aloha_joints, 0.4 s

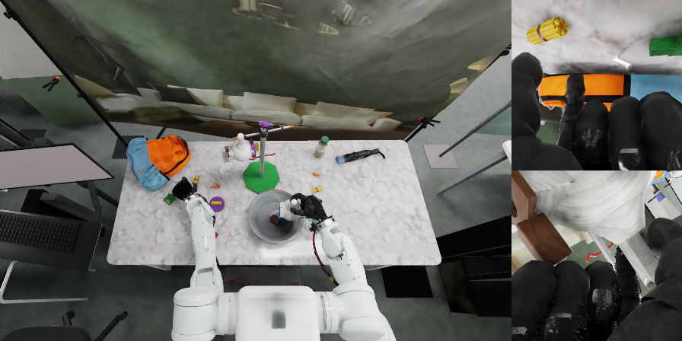R joints -112 -63 85 -119 -31 -6 3, 390 -104 255, 5 94 -32, -100 5 -2, 20, tips -20 -149 180, -16 -169 173, -14 -128 91, -2 -131 77, 6 -133 70. L joints 79 -87 -101 -67 76 26 7, 570 385 65, 65 -26 -71, 37 93 1, 30, tips -35 143 196, -18 173 193, -29 126 96, -17 127 82, -2 122 75. Camera 47 55 1313, 43 -1 -90, -1 -100 0
[1.373, -1.513, -1.756, -1.178, 1.323, 0.454, 0.115, 0.31, -0.035, 0.143, 0.196, -0.018, 0.173, 0.193, -0.029, 0.126, 0.096, -0.017, 0.127, 0.082, -0.002, 0.122, 0.075, -1.959, -1.096, 1.478, -2.081, -0.548, -0.102, 0.059, 0.21, -0.020, -0.149, 0.180, -0.016, -0.169, 0.173, -0.014, -0.128, 0.091, -0.002, -0.131, 0.077, 0.006, -0.133, 0.070]

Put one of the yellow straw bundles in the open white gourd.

[1.286, -1.505, -1.754, -0.997, 1.279, 0.436, 0.219, 0.35, -0.035, 0.143, 0.196, -0.018, 0.172, 0.193, -0.029, 0.126, 0.096, -0.017, 0.127, 0.082, -0.002, 0.122, 0.075, -1.959, -1.096, 1.478, -2.081, -0.548, -0.102, 0.059, 0.00, -0.020, -0.150, 0.180, -0.016, -0.170, 0.174, -0.014, -0.128, 0.091, -0.002, -0.131, 0.077, 0.006, -0.133, 0.070]
